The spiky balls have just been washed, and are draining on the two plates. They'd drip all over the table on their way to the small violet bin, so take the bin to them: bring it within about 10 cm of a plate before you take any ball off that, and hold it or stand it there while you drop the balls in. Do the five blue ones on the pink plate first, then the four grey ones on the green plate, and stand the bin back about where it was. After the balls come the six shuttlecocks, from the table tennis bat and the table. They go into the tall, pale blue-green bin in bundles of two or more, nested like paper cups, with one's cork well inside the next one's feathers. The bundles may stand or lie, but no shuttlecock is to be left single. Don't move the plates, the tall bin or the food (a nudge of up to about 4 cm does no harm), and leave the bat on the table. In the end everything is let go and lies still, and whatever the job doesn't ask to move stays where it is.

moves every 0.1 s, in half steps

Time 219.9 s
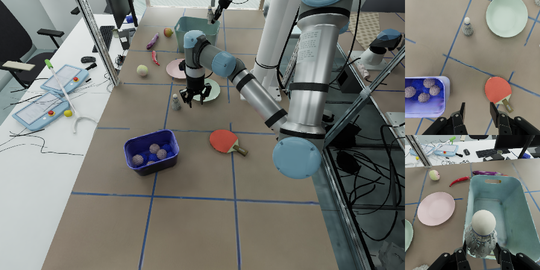C554 R519679623452587507515500599051 L493674418500600500594500535052

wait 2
R496516504500504500490
R481556521500518496490
R458610550498538494490
R429666581498562490490
R400706614496584488490
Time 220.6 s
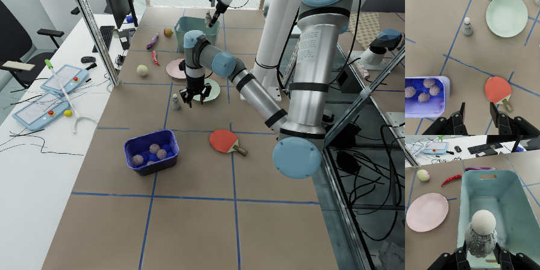C554 R515690628455588513528500596051 L493674418500600500594500535052

R414670597498572490490
R396678616496582490490
R387674630494590492490
R379670643494596492490
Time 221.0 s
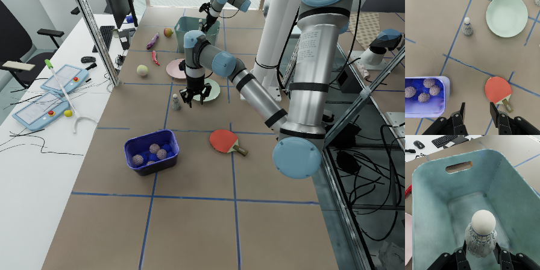C554 R503712642466590525559499581051 L493674418500600500594500535052

R383652641492592494490
R404614616494576496490
R435574581496552498490
R460542550498532498490
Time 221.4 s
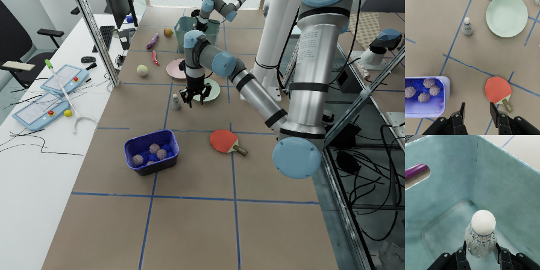C554 R491727656477592532581500558051 L493674418500600500594500535052

R479522527498516498490
R488510512500508500490
R494504506
R496502504
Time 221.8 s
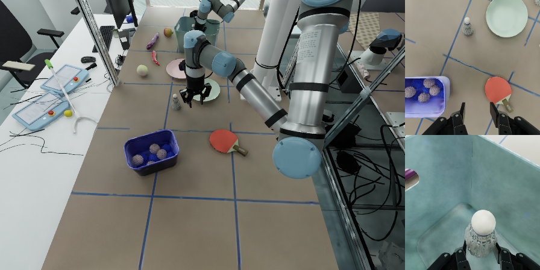C554 R489729658479592533584500554051 L493674418500600500594500535052

hold
hold
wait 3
R502512500
R502524498
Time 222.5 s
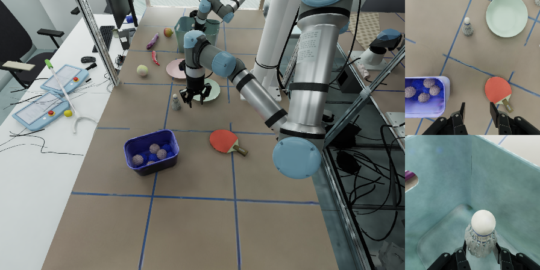C554 R489730659479592534585500553051 L493674418500600500594500535052

R502536498
R502544496
R502548496
R502550498
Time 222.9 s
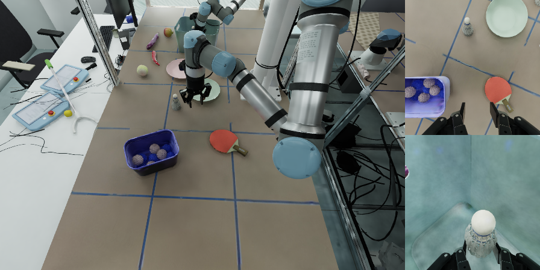C554 R489734659479592534585500553051 L493674418500600500594500535052

R502546498
R502534498
R502524496
R502514496498500498517
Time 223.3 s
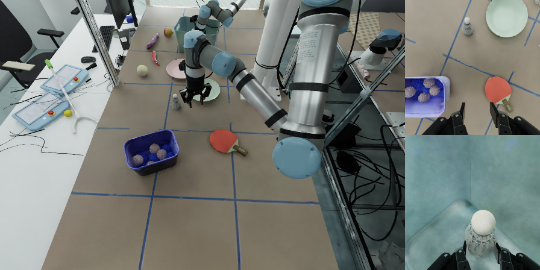C554 R489739659479592534585500553051 L493674418500600500594500535052

R502508496498500498517
R502504496498500498517
R502502498500500500517
R500502498500500500517
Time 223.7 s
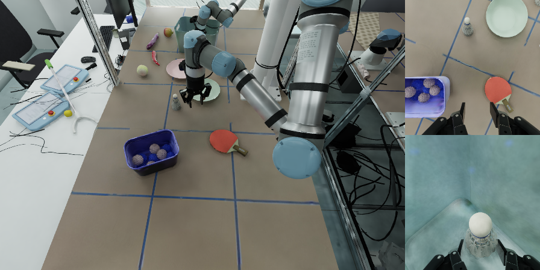C554 R489739658479592533585500553067 L493674418500600500594500535052

hold
hold
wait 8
R504474494
R508448488
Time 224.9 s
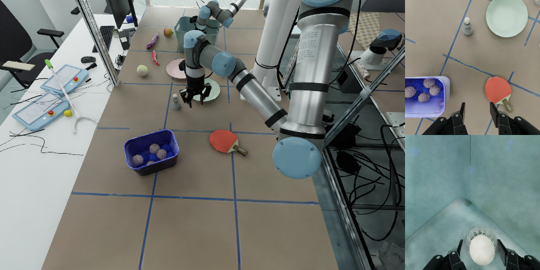C554 R489739658479592533585500553068 L493674418500600500594500535052

R513416479
R515392477
R515366479500500500485
R513346481500500500485
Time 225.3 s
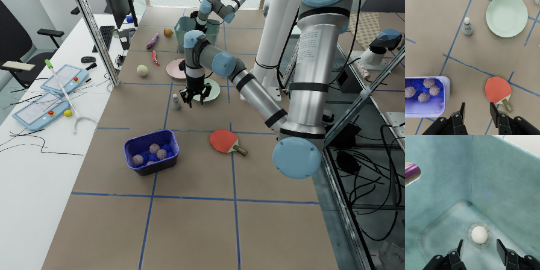C554 R491727655479592533585500553068 L493674418500600500594500535052

R521334471500496500485
R527326463
R544336438502488500494
R557348418502484500500
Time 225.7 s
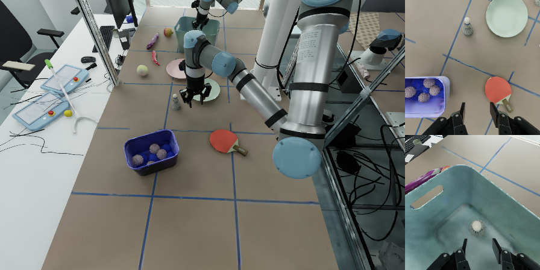C554 R494707651479592533584499555053 L493674418500600500594500535052

R547388428502486500500
R557400416502482500500
R562404406502480500500
R572398391502476500500
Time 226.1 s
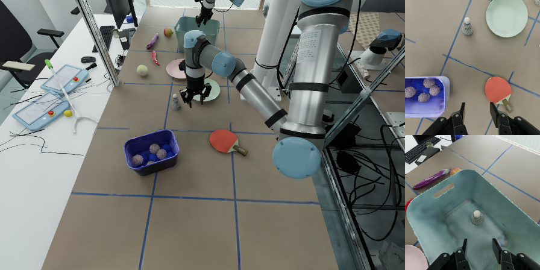C554 R501694640476592533579499561053 L493674418500600500594500535052

R580392381504474500500
R563416408502480500500
R564414406502480500500
R568410401502480500500
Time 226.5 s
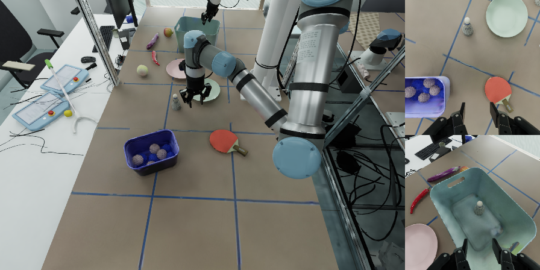C554 R509683628474591532573498568053 L493674418500600500594500535052

R574402389504478500500
R582394381504474502500
R578396385504476502500
R574402391502476502500
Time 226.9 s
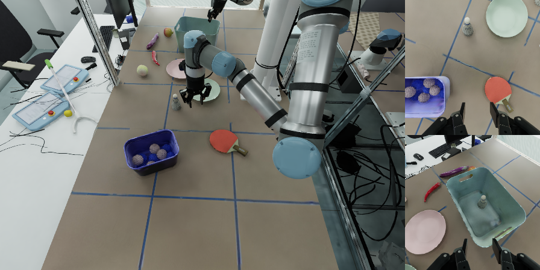C554 R518671613470591530566497575053 L493674418500600500594500535052

R555428422502482500500
R536452449500488500500
R521472473500494500500
R510486488
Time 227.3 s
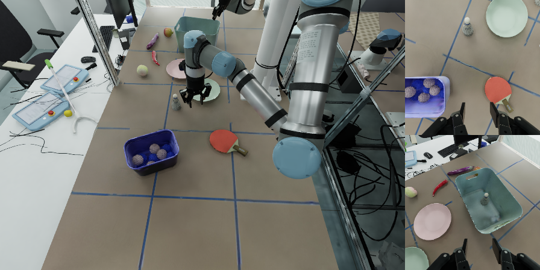C554 R523664606469590529562496579053 L493674418500600500594500535052

R506492494
R502496498
hold
hold
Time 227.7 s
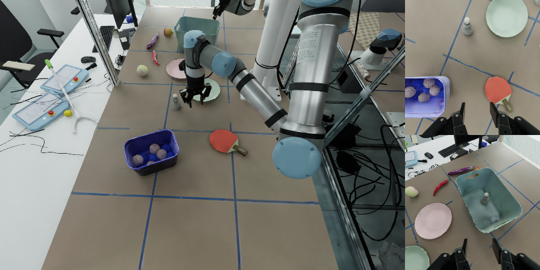C554 R524664605468590529562496579053 L493674418500600500594500535052

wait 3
R500504496500498500500
R497516482500492500500
R497534462500482500500
R498556436502472500500
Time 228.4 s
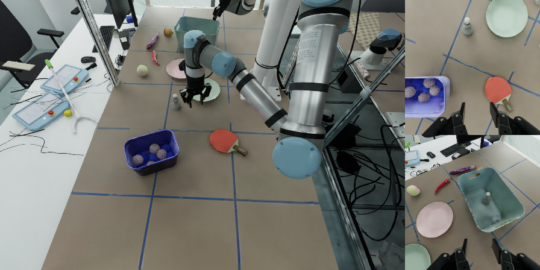C554 R524665603467590528559497581053 L493674418500600500594500535052

R501580412502462500500
R508604390502452502500
R517626375500444502500
R531644365500436504500
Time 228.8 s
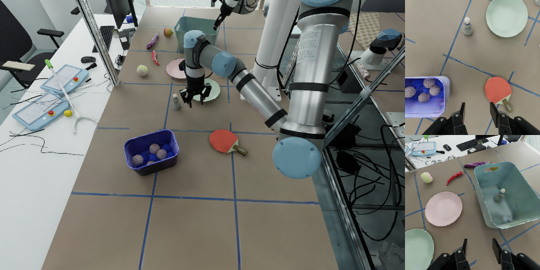C554 R524676591462590521543497590053 L493674418500600500594500535052

R547658362500432504500
R565666365500430506500
R581670375498432506500
R594668388498434508500
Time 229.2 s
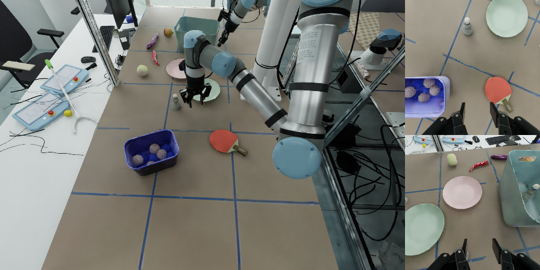C554 R531695574456589509516498599053 L493674418500600500594500535052

R604662404498438508500
R607650424498442508500
R606634442498448508500
R598614458498454506500
